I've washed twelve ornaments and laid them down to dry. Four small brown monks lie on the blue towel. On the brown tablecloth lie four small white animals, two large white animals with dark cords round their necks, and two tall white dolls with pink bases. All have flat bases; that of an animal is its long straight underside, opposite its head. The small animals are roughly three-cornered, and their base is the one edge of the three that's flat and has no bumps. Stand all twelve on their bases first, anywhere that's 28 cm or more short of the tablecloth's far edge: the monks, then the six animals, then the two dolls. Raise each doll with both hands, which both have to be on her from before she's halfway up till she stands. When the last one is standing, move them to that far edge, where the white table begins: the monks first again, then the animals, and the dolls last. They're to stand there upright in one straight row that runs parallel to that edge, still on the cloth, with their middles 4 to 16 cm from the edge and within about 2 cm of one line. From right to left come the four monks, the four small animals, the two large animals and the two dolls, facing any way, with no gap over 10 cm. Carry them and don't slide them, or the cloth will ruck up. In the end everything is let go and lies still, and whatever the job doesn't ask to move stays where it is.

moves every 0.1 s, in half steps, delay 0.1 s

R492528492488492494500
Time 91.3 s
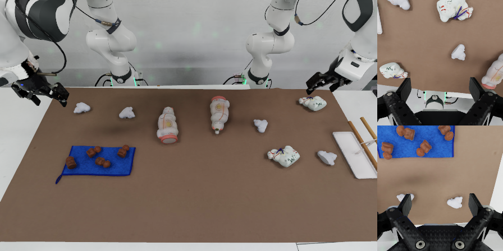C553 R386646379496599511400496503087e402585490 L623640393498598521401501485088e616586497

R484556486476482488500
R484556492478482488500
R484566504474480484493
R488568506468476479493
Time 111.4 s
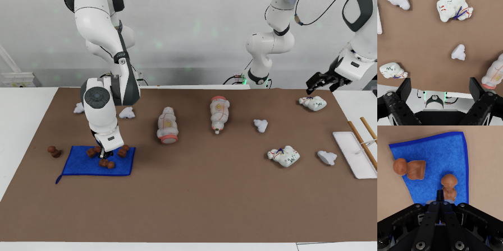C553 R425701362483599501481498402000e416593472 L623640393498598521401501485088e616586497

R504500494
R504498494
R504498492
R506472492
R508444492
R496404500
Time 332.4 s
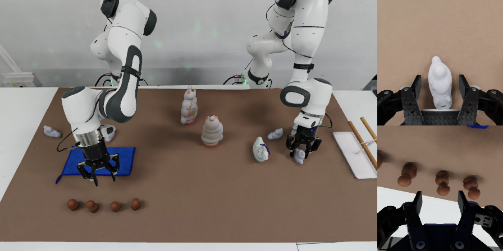C553 R428695329513587452595503532058e445607470 L631718368495587451400500510061e617591481

R461494583504478486500 L500496500500500500460
R449494587504476486500 L498496502500500500460
R465496575504480488500 L498496504500500500460
R465498577504478486500 L498496504500500500465
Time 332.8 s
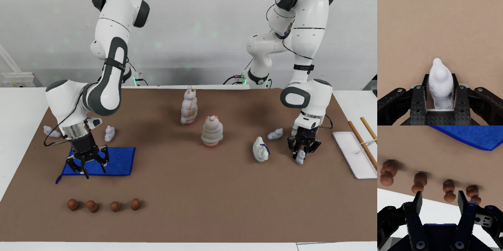C553 R418694336518587454592502539058e438601473 L631719367495587450400500509036e617591480

R463500579502476488500 L498496504500500500465
R451502585502474488500 L498498504500500500465
R465502575504478488500 L498498504
R463502577504476488500 L498498504
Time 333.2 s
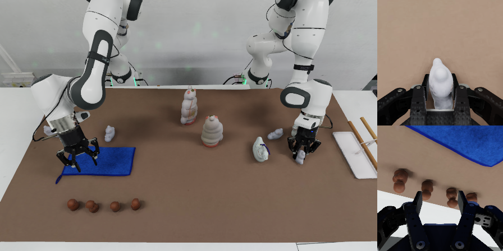C553 R408693343523586455589501546058e431596476 L631719367495587450400500509036e617591480

R459502579502474488500 L498498504
R449502583502472488500e385452546 L498498504
R465502573502476488500 L498498504
R467500573502476486500 L500482504
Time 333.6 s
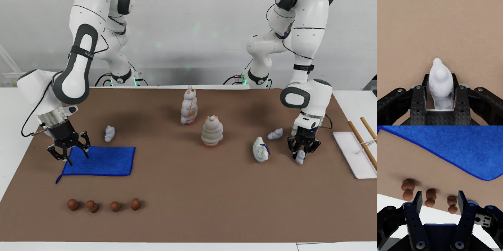C553 R398693350527586458584500554058e424592478 L631719367495587450400500510036e617591480

R467498573500474486500 L500468504
R457500579500472488500 L500454504
R471500568500476488500 L500458508
R469500569498476488500 L492444510
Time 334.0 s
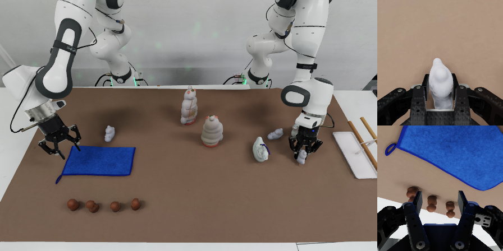C553 R389693357532586460580499560058e415589481 L632715366496586450401501510036e617590482

R467500571498474488500 L488432510502502502490
R461502575498472488500 L484422510
R471502568498476488500 L488434512
R475500562498478488500 L482442510
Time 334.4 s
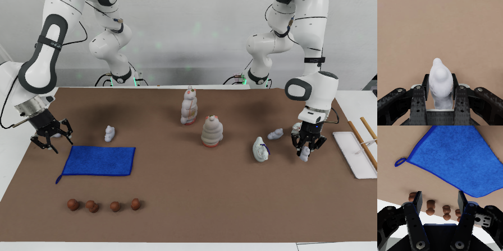C553 R379693364537585462574498567058e409588483 L630706365496586450401502511036e616588488

R485500556498480490500 L478454506
R491502552498480490500 L476464502
R495502548498482490500 L478470500
R499502544498482490500 L482474500
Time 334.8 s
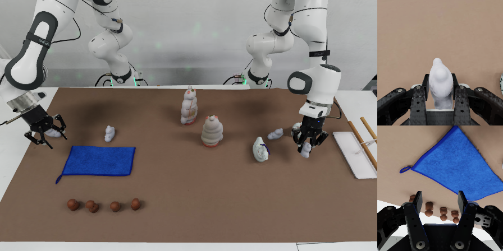C553 R373693369540584463570497571058e406587484 L628699365496586450401502511036e616586494

R501502540500484492500 L484476498
R503502536500486492500 L486476498
R503502532500486492500 L486476496502500504490
R503500532500486494500 L484476494
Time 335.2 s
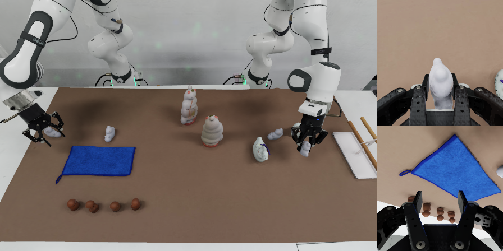C553 R370693372543583464568497574058e405587484 L626696365496586450401501511036e615586496

R501500530500488494500e470494517 L484476494
R506500524500490494500 L486482494
R510500522500490494500 L490486496
R516500518500490496500 L492490498
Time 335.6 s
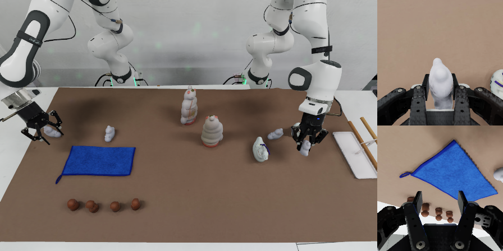C553 R368693374544582464566497575058e404587484 L625694364495586450401501512036e615586497

R518500516502490496500 L494492498
R520500516502490496500 L494492498
R520500516502492496500 L494492498
R516498514500492496500 L496492498
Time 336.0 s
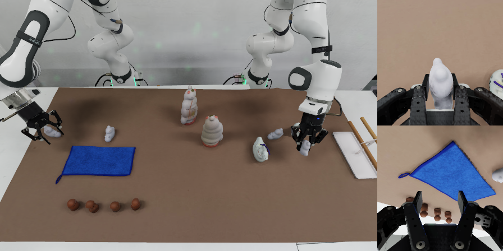C553 R368693375545583466565496576058e404587484 L624694364495586450401500512036e615586497

R512496510498496494500 L498494498
R510494508498498494500
R506498508
R504502506
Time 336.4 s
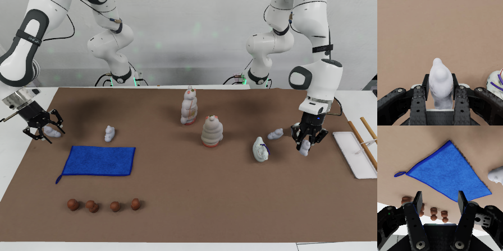C553 R369693376547582467563496577058e402587485 L623693364494587450401500511036e615586497

R504504504
R502506500
R500506498
R498504498
